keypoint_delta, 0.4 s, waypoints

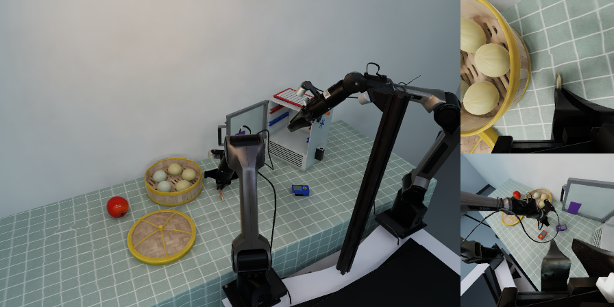R 204 531 917, -71 70 9, 31 19 93, 36. L -41 820 951, -25 93 28, 96 20 19, 6. Camera 841, 0 58 82, 100 0 0

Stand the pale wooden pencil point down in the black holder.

R500500500502501504499499496 L519463495521493522535506514
